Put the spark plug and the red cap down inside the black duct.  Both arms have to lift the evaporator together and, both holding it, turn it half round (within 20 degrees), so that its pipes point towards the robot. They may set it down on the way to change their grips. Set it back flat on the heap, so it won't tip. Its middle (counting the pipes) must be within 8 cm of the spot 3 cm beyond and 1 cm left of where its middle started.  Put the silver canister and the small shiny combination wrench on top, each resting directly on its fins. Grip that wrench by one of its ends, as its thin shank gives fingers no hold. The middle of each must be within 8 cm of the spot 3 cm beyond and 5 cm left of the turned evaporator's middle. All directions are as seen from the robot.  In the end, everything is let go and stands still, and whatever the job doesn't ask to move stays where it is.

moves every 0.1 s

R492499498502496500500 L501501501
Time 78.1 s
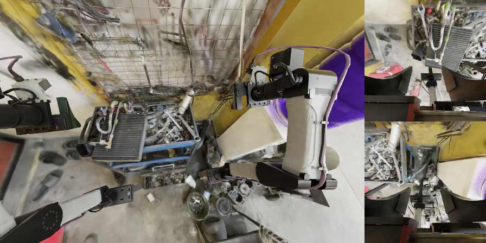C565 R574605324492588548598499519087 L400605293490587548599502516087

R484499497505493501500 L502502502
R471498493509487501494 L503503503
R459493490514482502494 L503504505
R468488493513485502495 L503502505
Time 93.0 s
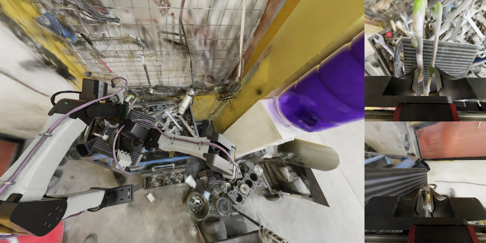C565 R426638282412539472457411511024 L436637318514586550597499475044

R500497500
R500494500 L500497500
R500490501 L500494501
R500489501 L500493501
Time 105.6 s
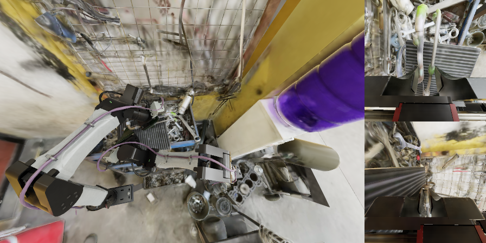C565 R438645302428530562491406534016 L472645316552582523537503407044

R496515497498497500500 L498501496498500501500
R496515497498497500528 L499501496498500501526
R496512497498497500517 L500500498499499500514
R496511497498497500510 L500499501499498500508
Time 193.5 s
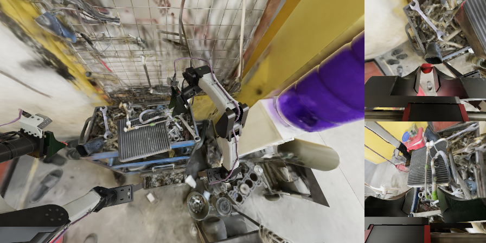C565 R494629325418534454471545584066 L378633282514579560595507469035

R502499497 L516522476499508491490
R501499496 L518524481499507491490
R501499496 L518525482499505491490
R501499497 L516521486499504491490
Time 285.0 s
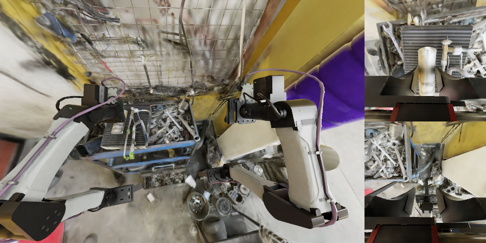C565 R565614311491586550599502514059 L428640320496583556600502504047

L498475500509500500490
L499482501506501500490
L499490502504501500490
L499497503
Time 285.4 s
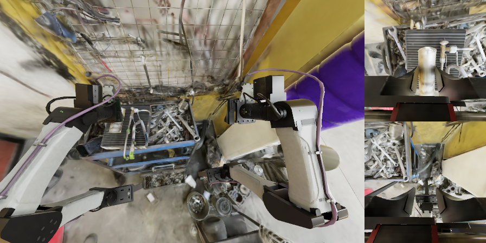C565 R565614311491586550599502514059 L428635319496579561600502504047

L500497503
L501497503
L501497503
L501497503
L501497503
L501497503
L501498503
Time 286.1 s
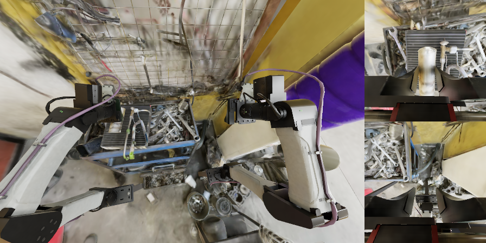C565 R565614311491586550599502514059 L428635320496579561600502504047

L500498502
L500498502
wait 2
L501505502
L502512504
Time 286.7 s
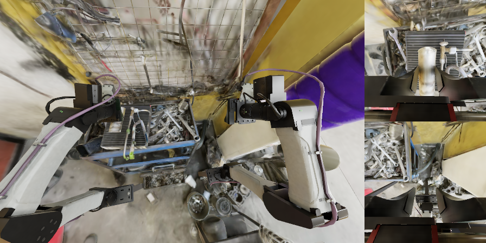C565 R565614311491586550599502514059 L428635320496578562600502504047

L502518504
L502521502
L502517502
L502514502
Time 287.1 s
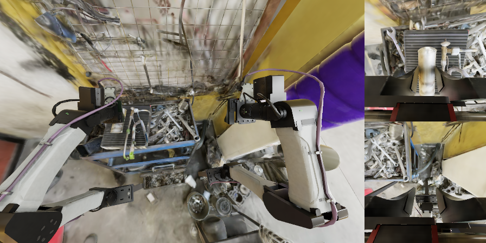C565 R565614311491586550599502514059 L428639321496578562600502504047

L502513503
L502515501
L502516500
L502516500
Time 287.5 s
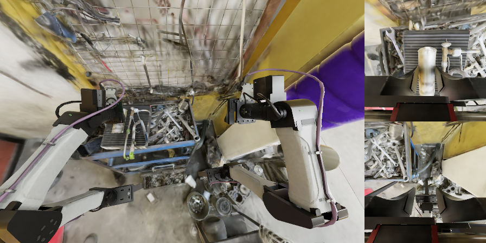C565 R565614311491586550599502514059 L428641321496578563600502504047

L502516500
L502513500
L502510500
L502508500
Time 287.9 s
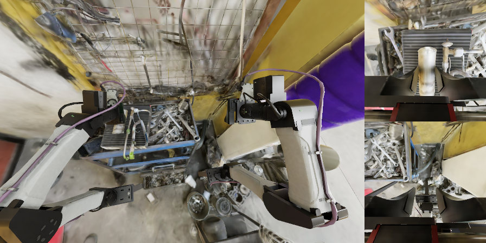C565 R565614311491586550599502514059 L428643321497577563600502504047

L502508500
L502508499
L502509499
L501509499
L501508499
L501508499
L501508499
L501508499
L501508499
L500508499
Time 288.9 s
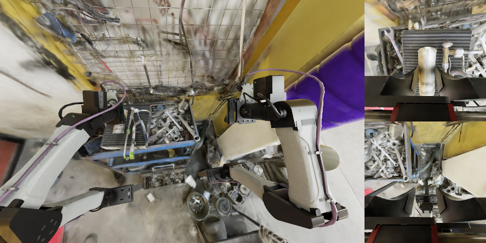C565 R565614311491586550599502514059 L428643321497577563600502504047

L500507499
L500506499
L500504500
L500504500
L500503500
L500503500
L500503500
L500503500
L500503500
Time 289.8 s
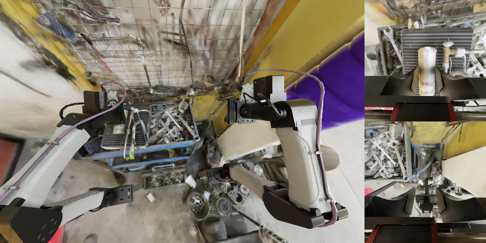C565 R565614311491586550599502514059 L428644321496578563600502504047

L500503500
L500502500
hold
hold
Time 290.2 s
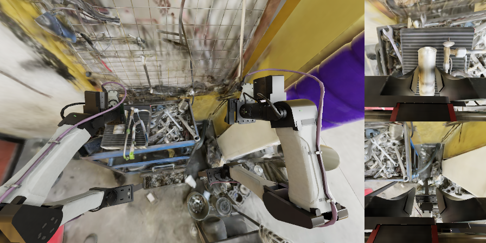C565 R565614311491586550599502514059 L428645321496578562600502504047

hold
L500503499
L500506499
L501506499
L501507498
L501507499
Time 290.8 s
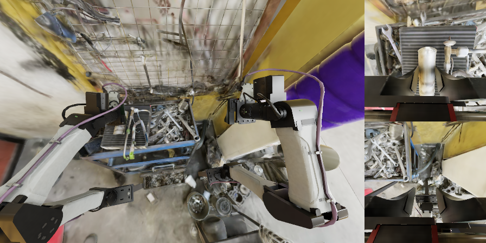C565 R565614311491586550599502514059 L428646321496579562600502504047

L501508498
L501506498
L501505497
L501505497
L501505497
L501505497
L501505497
L501505497
L501505497
L501503498
L501501499
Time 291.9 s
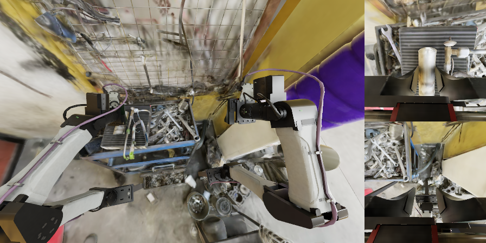C565 R565614311491586550599502514059 L428647321496578562600502504047

L501501499499500500514
L501501499499500500507
L501501499499500500506
L501502497
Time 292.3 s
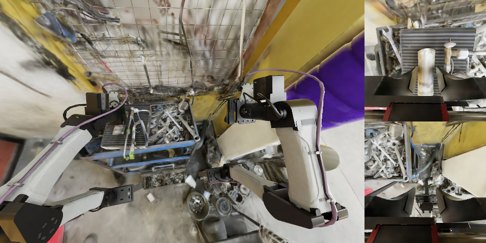C565 R565614311491586550599502514059 L428647322496577563600502504053

L501502497
L501502497
L501502497
L501502497498500500511
L501502497498500500511
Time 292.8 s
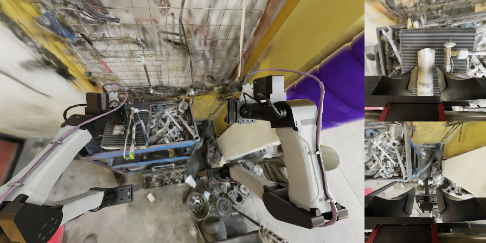C565 R565614311491586550599502514059 L428647322496577563600502504057

L500502497498500500507
L500502497
L500502497
L499502497
L499502497
L500502497
L499503497
L499502497
L499502497
L499502497
L499502497
L499502497
L499502497
L499502497
L499502497
L499502497
L499502497
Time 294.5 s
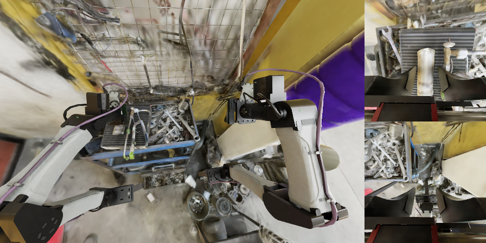C565 R565614311491586550599502514059 L428646322496578563600502504064

L499502497
L500502498
L500502499
hold
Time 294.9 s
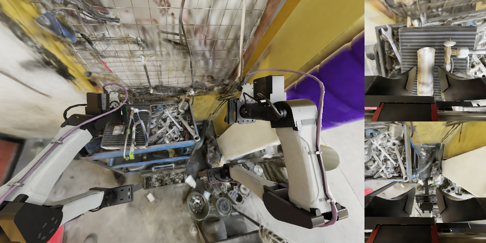C565 R565614311491586550599502514059 L428647321496578562600502504064

hold
L500490495
L500478491
L502466487
L503458483
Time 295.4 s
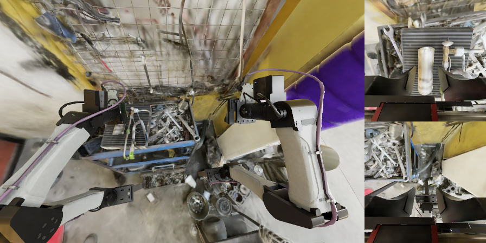C565 R565614311491586550599502514059 L428642320496579561600502504064

L517461485500497496493
L529466489499494493493
L529477492498493493495
L530488496496491492490
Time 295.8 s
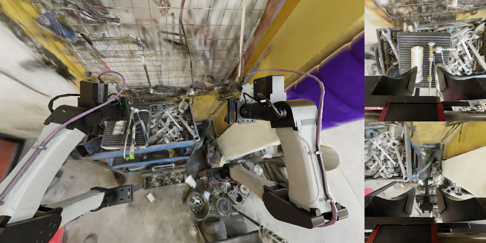C565 R565614311491586550599502514059 L437630319501577563600495506055

L531498500494488492490
L537499503493487490494
L528499502495489492500
L527497502496488492489
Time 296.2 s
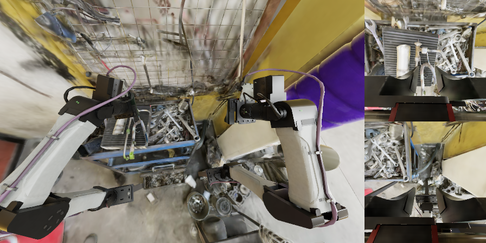C565 R565614311491586550599502514059 L449628322503580559598485514046

L530497502496488492489
L538497504496488491494
L530500502497490493500
L528503500496489493494
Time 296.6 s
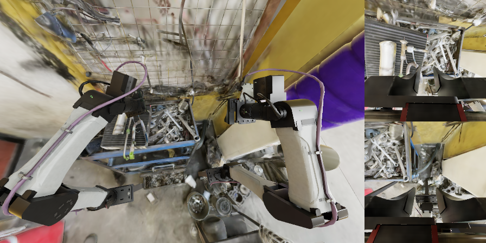C565 R565614311491586550599502514059 L460627323506581558595478521037

L530505500496487493494
L539504502496487491500
L530506500497489494500
L528509499496489494500
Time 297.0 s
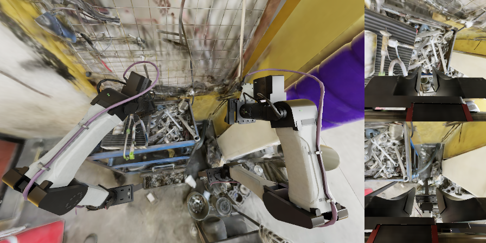C565 R565614311491586550599502514059 L472628324508583556590470531032

L529510498496488494500
L537511499497487493500
L530511498497490494500
L528514497497489495500
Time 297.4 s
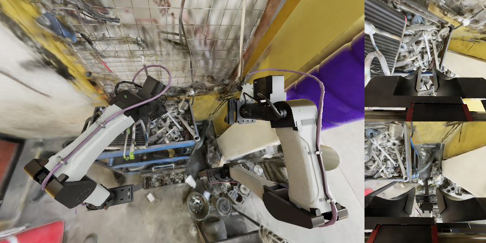C565 R565614311491586550599502514059 L483631323510584553585465539032

L529514499497488494500
L535516499498488493500
L530514498498491495500
L530515499498490495500
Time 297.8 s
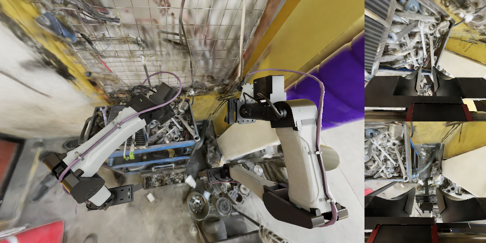C565 R565614311491586550599502514059 L494636321511586550579462549032

L532514503499489494500
L537517503499488494500
L529515501500491495500
L525521503499491498500
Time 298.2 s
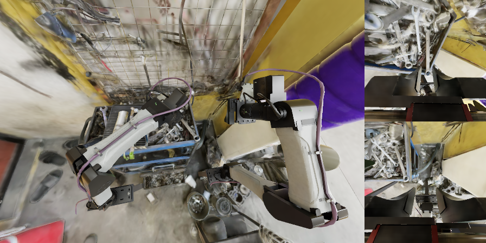C565 R565614311491586550599502514059 L505641319511587547573460556032

L520526505498491500500
L515524507498493501500
L509530503496495504500
L503527502497497505500
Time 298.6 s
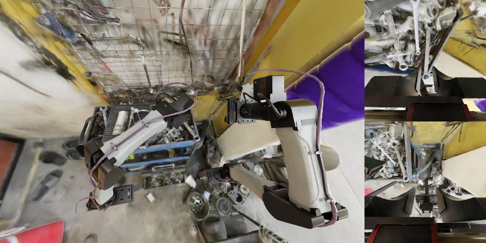C565 R565614311491586550599502514059 L510649321508589544569463562032

L501525502497498506500
L499523500497498506500
L498521499497499506500
L496519498497499507500
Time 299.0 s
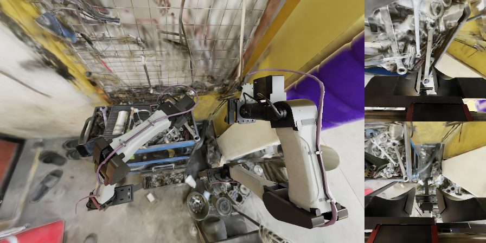C565 R565614311491586550599502514059 L511654322506591542569466564032

L496517498497499507500
L496516498497500506500
L495517496497500507500
L494517496497500507500
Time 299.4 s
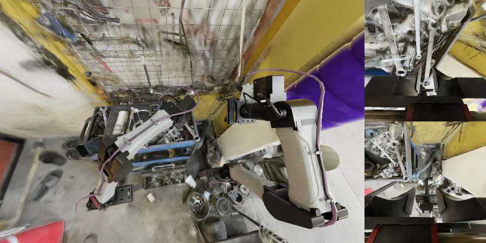C565 R565614311491586550599502514059 L511657322504591540570468565032

L494517496497500507500
L494515496497500506500
L494512496498500506500
L495509496499500505500
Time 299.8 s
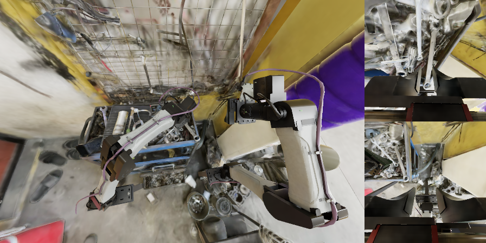C565 R565614311491586550599502514059 L511659322502592539570471565032

L495508496499500505500
L495507497499500505500
L494507497499500505500
L494508497499500505500
L494509496499500505500
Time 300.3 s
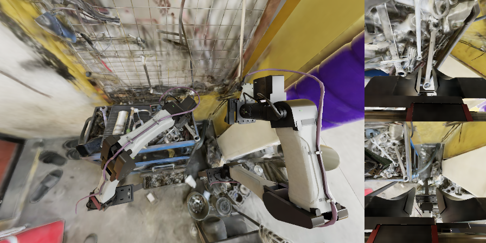C565 R565614311491586550599502514059 L511659322502592539570470565032

L494509496499500505500
L494509496499500505500
L494509496499500505500
L494509496499500505500
L494509496498500504500
L495509496498500503500
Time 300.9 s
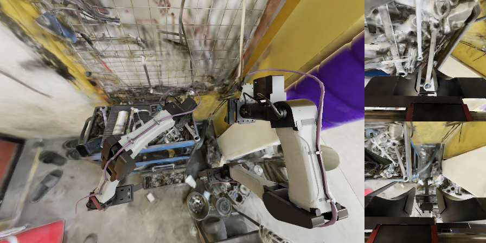C565 R565614311491586550599502514059 L511659322501592540571472565032

L495507497498500503500
L496506497
L496506497
L497505498
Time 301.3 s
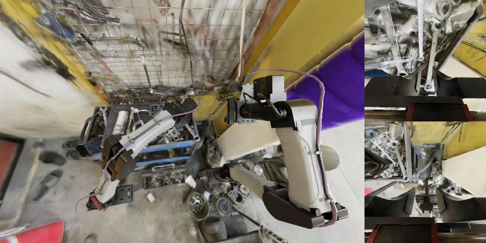C565 R565614311491586550599502514059 L511660322500592539571473565032

L497504498
L498504498
L498504498
L498504498
L498504498
L498504498
L498503498
L498503498
L499502499
L499502499
L499508499499500501500
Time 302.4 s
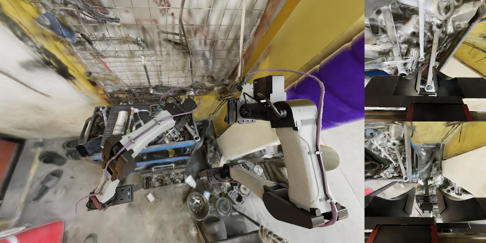C565 R565614311491586550599502514059 L510661322499592538571474565032

L499513499498500502500
L499518499497500503500
L500522500496501504500
L500520500496501504500
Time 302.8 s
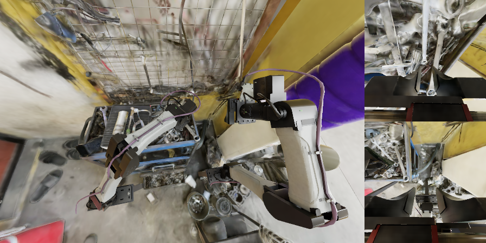C565 R565614311491586550599502514059 L510667321495594535572479566032

L501515501497501503500
L502505502
L502502502500500501500
L502502502500500501500
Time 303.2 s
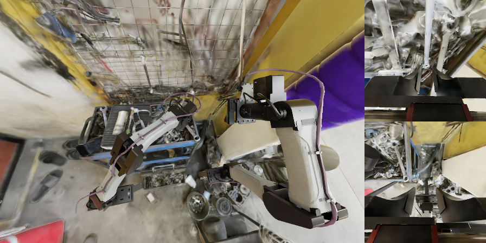C565 R565614311491586550599502514059 L510672321493594532573483567032

L502504502499501501500
L501505501498501502500
L501505501
L500506500498500502500
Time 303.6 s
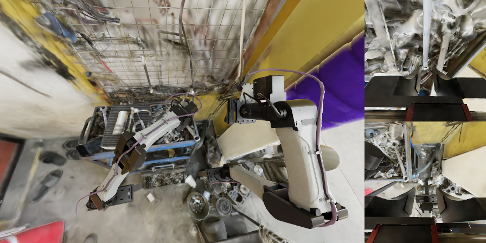C565 R565614311491586550599502514059 L510674322492595532573484567032

L499505499498500502500
L498504499
L497501498
L497501498
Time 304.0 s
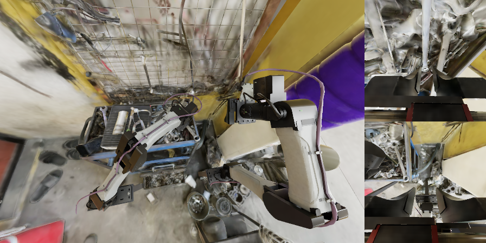C565 R565614311491586550599502514059 L511675322491595531573485567032

L497501498
L497501498
L497501498
L497501498
L497501498
L498501498
L497501498
L497501498
L498501498
L497501498
L497501498
L497501498
L498501498
L497501498
L497501498
L497501498
L497501498
L497501498
L498501498
L497501498
L497501498
L497501498
L497501498499501502469
L497501498499501502469
L499500499499500501480
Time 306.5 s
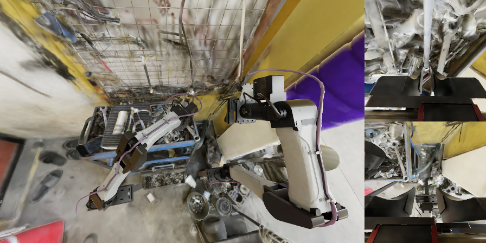C565 R565614311491586550599502514059 L510675322490595531573486567021

L499500499499500501480
L499500500499500501480
hold
hold
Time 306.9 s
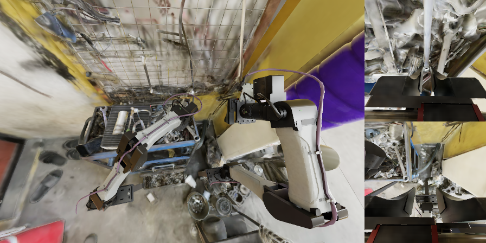C565 R565614311491586550599502514059 L510675322490595530573487567021

hold
hold
L499493500501500499490
L499487500502500498490
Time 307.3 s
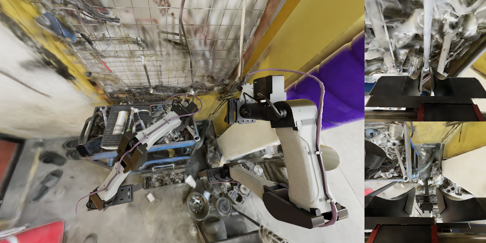C565 R565614311491586550599502514059 L510675322490595530573487567021

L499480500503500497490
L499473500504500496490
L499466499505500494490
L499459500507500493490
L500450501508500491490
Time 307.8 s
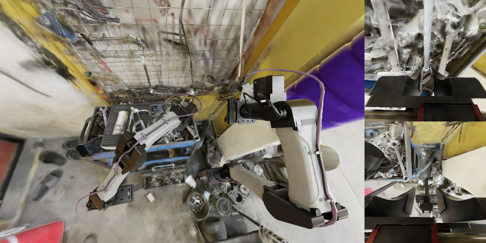C565 R565614311491586550599502514059 L509673320490595530573487567021

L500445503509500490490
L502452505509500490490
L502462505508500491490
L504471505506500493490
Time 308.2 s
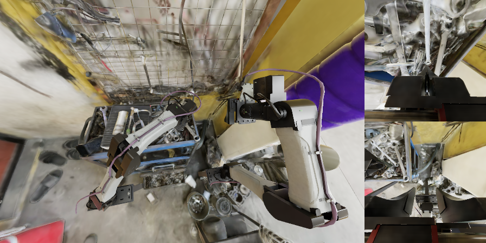C565 R565614311491586550599502514059 L508666319492594533573483567000

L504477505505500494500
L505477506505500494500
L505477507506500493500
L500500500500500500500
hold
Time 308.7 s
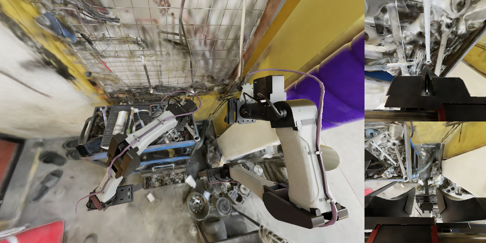C565 R565614311491586550599502514059 L508666319492594533573483567000

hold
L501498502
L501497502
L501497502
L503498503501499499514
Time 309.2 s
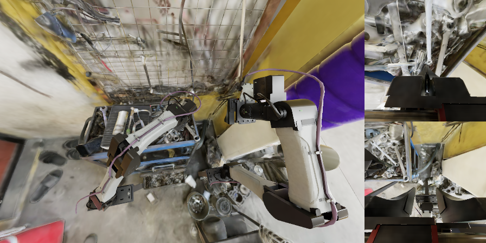C565 R565614311491586550599502514059 L508667319492594532573484567001

L505500504501498499510
L507502505501498499519
L507503505501497499509
L508503504501497500517
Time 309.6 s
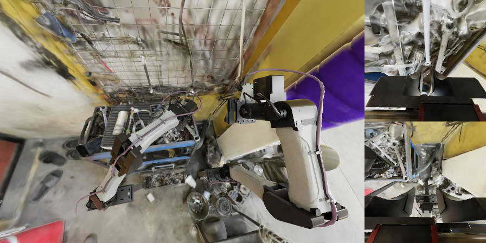C565 R565614311491586550599502514059 L509668320491594532572484568022

L508502504501497500511
L506500502501498499507
L503499500
L501497500
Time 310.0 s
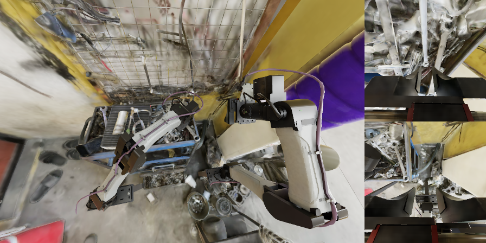C565 R565614311491586550599502514059 L511669321490594532571484568031

L501497500
L501497500
L501497500
L501497500
L501497500
L501497500
L501497500
L501497500
L501497500
L501497500
L501497500
L501497500
L501497500
L501497500
L500497500
L500497500
L500497501
L500498501
L500498501
L500498501
L500497501
L500498501
L501501501
L501504501500500500500
L501507501
L501510502499500501500
L502513502
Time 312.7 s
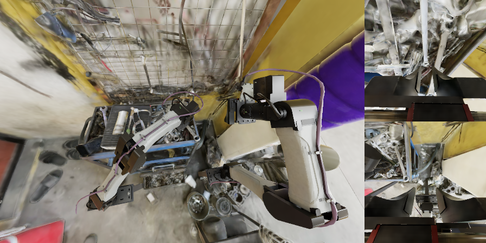C565 R565614311491586550599502514059 L511670321490594532571484569031

L502516502
L502515503
L503515503
L503518503499500501500
